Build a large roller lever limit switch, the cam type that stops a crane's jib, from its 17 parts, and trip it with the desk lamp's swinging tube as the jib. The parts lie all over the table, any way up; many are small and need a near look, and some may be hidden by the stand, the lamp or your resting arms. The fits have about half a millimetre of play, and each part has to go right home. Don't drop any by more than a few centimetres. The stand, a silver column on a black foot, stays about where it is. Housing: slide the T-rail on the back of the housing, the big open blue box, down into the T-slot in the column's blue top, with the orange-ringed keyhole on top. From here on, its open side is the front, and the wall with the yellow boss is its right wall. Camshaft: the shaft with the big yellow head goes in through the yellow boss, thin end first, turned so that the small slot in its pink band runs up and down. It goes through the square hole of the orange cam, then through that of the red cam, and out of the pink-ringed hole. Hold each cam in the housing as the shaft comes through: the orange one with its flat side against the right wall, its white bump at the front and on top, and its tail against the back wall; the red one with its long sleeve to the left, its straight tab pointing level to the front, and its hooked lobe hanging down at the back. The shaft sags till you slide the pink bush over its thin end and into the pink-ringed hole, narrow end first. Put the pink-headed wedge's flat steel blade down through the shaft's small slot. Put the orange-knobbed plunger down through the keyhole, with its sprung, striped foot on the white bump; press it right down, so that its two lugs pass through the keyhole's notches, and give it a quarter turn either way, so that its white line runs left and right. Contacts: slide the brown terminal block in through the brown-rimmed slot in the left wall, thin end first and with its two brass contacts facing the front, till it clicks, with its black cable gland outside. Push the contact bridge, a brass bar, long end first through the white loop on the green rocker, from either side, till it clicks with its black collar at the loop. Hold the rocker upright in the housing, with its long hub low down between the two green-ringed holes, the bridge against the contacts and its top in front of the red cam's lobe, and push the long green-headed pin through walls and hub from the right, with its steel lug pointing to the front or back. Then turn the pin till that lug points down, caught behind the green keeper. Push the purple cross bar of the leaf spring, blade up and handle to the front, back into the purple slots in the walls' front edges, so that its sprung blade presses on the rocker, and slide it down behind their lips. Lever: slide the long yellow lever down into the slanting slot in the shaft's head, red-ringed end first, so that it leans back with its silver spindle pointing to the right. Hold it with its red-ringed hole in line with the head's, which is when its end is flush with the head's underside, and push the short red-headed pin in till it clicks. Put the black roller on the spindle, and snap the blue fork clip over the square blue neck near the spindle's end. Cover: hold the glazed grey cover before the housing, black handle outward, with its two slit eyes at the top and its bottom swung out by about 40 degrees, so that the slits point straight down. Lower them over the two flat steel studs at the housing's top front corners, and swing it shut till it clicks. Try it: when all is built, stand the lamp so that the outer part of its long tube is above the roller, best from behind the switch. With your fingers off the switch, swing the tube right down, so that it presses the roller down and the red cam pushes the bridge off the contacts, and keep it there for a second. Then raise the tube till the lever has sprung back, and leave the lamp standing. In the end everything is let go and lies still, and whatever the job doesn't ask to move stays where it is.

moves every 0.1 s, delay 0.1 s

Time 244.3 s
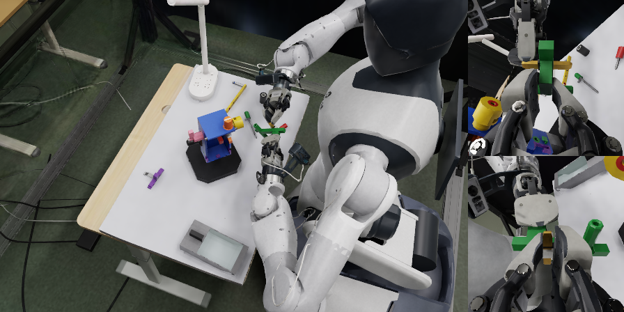C557 R530757444469521407422551537009e613719541 L533762437510496599558582498012e534730304

R502504499
R502504499
R502504499
R502503500
R502503500
R502503499
R502503499
R502503500
R502503500
R502503499
R502503499
R502503500
R502503500
R502503499
R501502500
R500501500
R500501500500500499514
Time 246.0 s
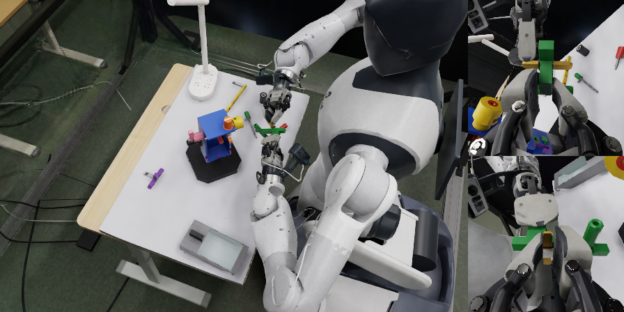C557 R530757444469521407423551537009e614719541 L533762437510496599558582498013e534730304

R500501500500500500510
R501501500500500500508
R500498499 L501504500
R499498499 L501503500
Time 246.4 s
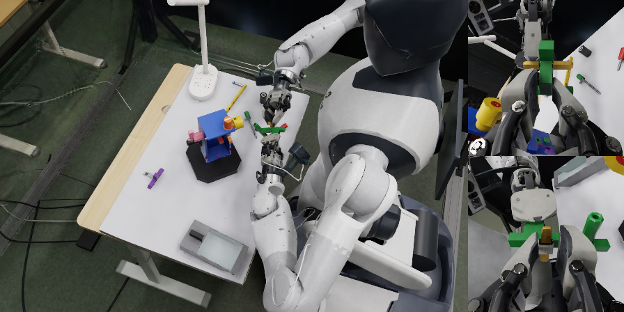C557 R530758444469521407423552537018e614719541 L533761437510495599557582499013e534730304

R499498499 L501503500
R499498499 L501503499
R499498499 L501503499
R499498499 L500503499
R499498499 L500503499
R499498500 L501503499
R499498500 L500503500
R499498500 L500503499
L500503499
L500503499
L500503499
L500503499
L500503499
L500503499
L500503499
L500502500
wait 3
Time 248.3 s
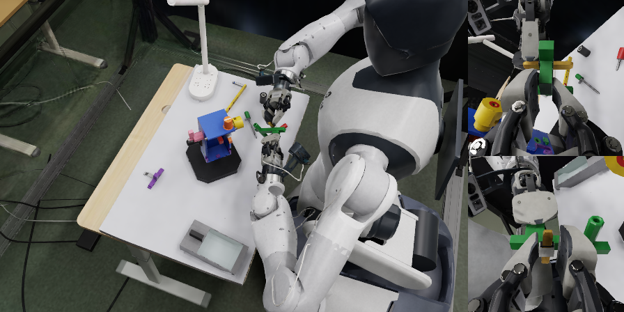C557 R530758444469521407423552537018e614719541 L533761438510495599558582498013e534730304

R504498510
R507495521
R497509523505501506521
R486524520510502512521
R489521512507502509513
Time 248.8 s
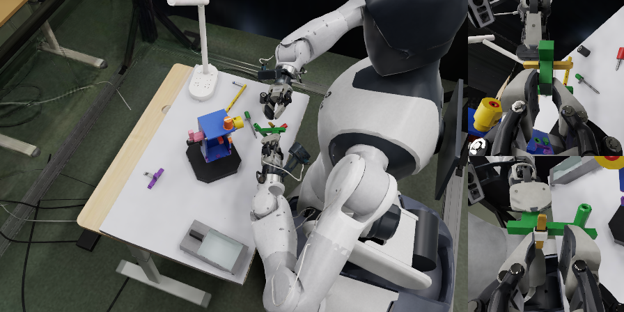C557 R529761451467525409419541541037e617718541 L533762438510495599558582498013e534730304

R489521511507500509500
R485526513510498512500
R489519510507499508500
R490519510507497508500
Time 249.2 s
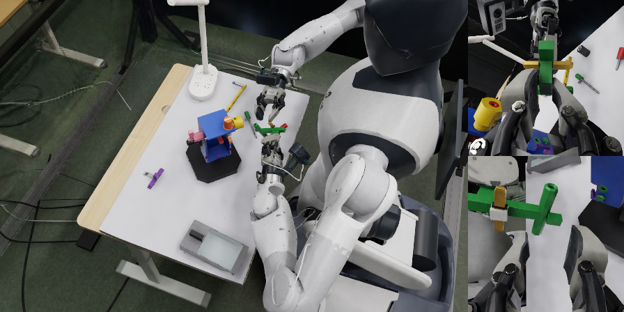C557 R525768455464529411414526544038e614720541 L533762438510495599558582498013e534730304

R488525513511495512500
R487528516512493512500
R490527515512491511500
R491526517512489510500
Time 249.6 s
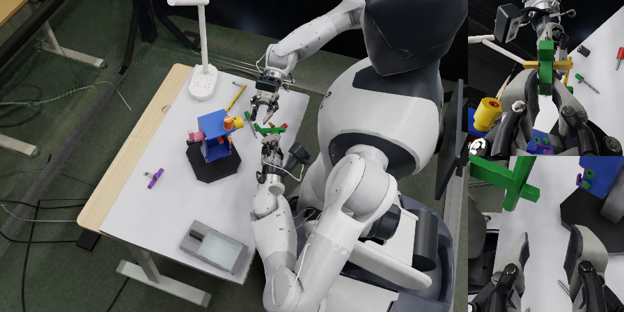C557 R521778460466537413408505538038e609722540 L533762438510495599558582498013e534730304

R492525518512488509500
R494523520512488509500
R497522520511488509500
R499521524511487507500
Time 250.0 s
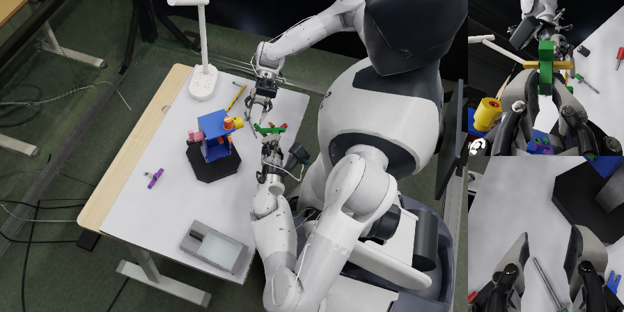C557 R518788468477549416403483517038e602723539 L533762438510495599558582498013e534731304

R499521526512487506500
R496518531513487504500
R497517533514486502500
R494514534514488500500
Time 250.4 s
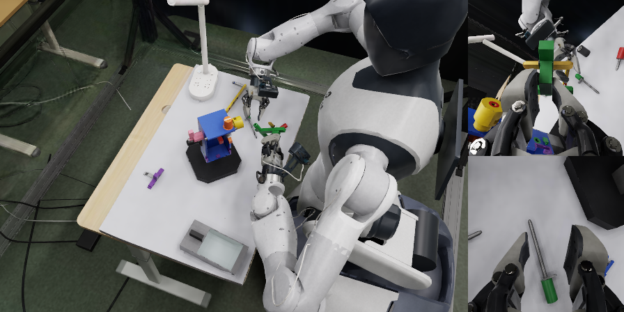C557 R518796480490563423403476493038e595722537 L533762438510495599558582498013e534731304

R495511532512490498500
R495507525509493498500e477481495
R495505521507495498500e479480495
R497504520507496497500
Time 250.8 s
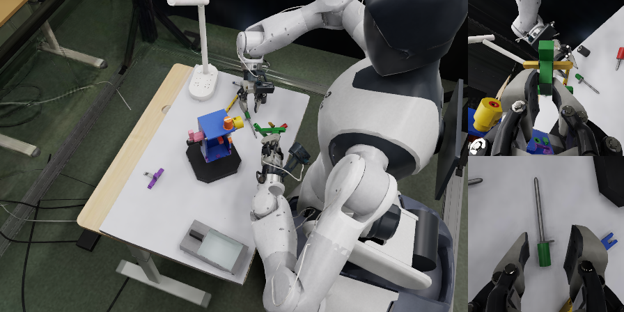C557 R516799488499571430404479479038e588719536 L533762438510495599558582498013e534731304

R497504518506497497500
R497503513505497498500
R498502511504498498500e487487495
R498501509503499498500e487486494
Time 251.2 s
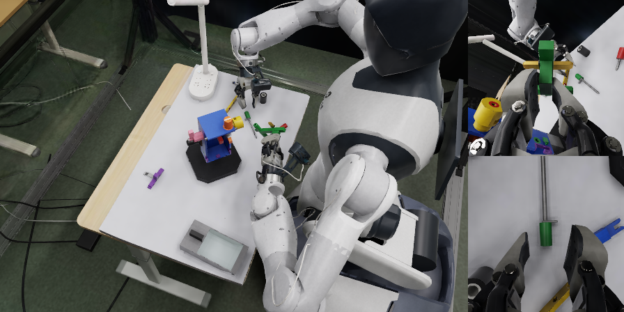C557 R515799494505576435405483473038e582715534 L533762438510495599558582498013e534731304

R499503512504498498500
R499503510503498499500
R498502509503498499500
R499501506e491491495
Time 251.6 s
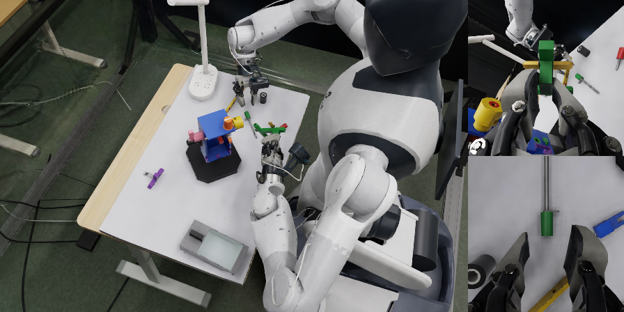C557 R514800497508578438406486470038e578711532 L533762438510495599558582498013e534731304

R500501504e494491496
R502502505
R501502503
hold
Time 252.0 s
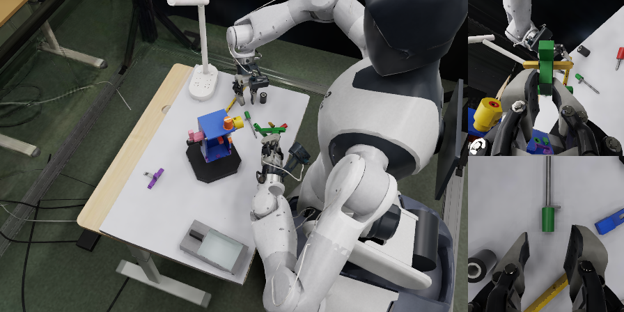C557 R514800498509579439406487469038e576709531 L533762438510495599558582498013e534731304

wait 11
R501507494500500500493
R502515488500500500493
R503517484500500499495
R503515485
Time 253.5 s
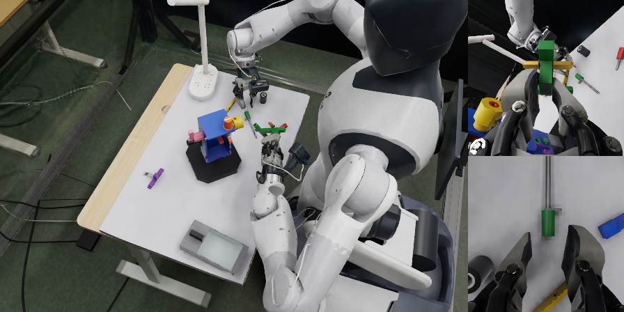C557 R514804496508580440406487470032e575710530 L533762438510495599558582498012e534731304

R502511489e492499495
R502509491e492496495
R502506497
R502503498
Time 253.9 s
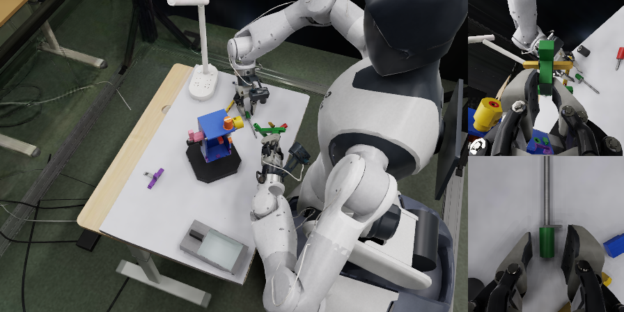C557 R515808492509579440405487470032e573711529 L533762438510495599558582498012e534731304

R501501498
hold
R500500499499500500468
R500500499499500500468
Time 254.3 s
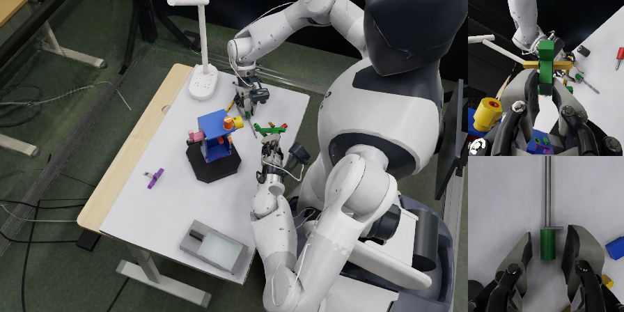C557 R515809492509580440406487470026e573711529 L533762438510495599558582498012e534731304

R500500500500500500480
R500500500500500500484
R500500500500500500484
R500500500500500500484
R500496500
R500493500
R500482500e500482500
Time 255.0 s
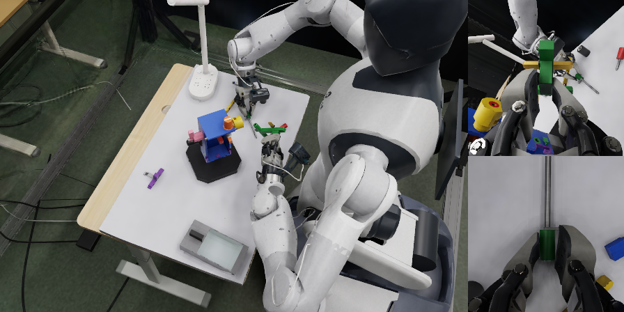C557 R515808491509579440406487470016e573710529 L533762438510495599558582498012e534731304

R500474500e501476501
R500482501
R500493501
hold
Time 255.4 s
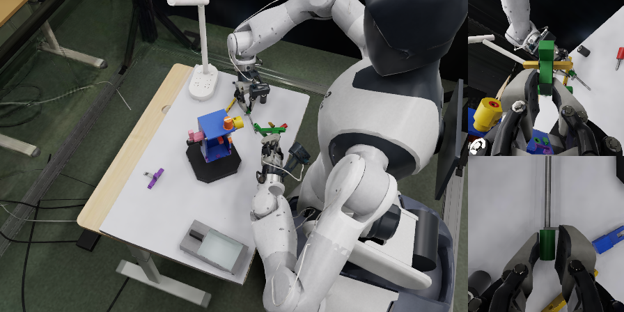C557 R515802491508579440406487470016e573705529 L533762438510495599558582498012e534730304

hold
hold
R501496495496504501490 L488502490498497496490
R502494491493509502490 L477503480495494492490
R502494489492509503490 L473503477494493493490
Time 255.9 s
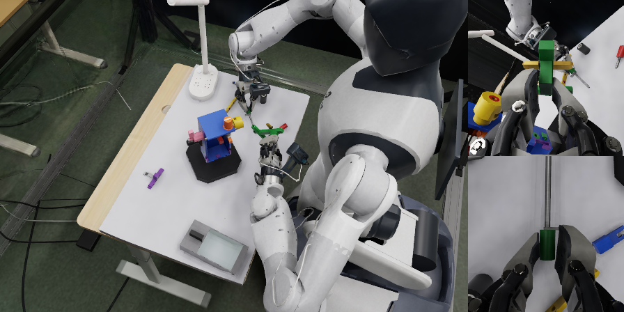C557 R515801490505577437404486474016e575705530 L530762435507497600561579498012e535729302

R503493487491510502490 L473503480495493492490
R503492485491513500490e516498508 L471506481494492489490
R503494488493510499490e511495505 L476505485495494492490
R504494489494510498490 L476506485496494491490
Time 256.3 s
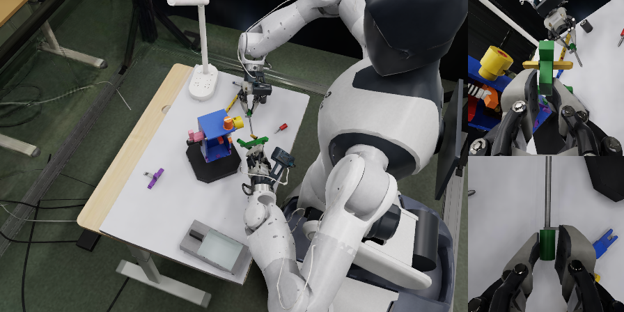C557 R516798485493569428402482492016e583706534 L519764428497505600572570499012e536721298

R503493488493514497490 L471507483495493488490
R503494490495510498490 L477506486496495492490
R502493488495510497490 L477505487496495492490
R501491485493514495490 L474508484496494486490
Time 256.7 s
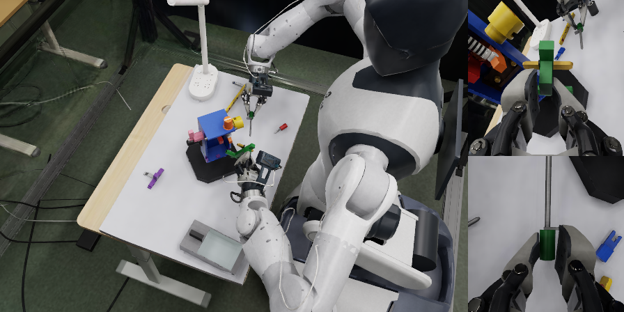C557 R517796482484564425401486510016e588706537 L510767422490512599581558501012e537717296

R504490484492516494490 L470509482495493484490
R504490484492515493490e514496504 L472508483496494485490
R505491484492515492490e512496503 L475505486497495485490
R505492485493515491490 L477504488498495483490
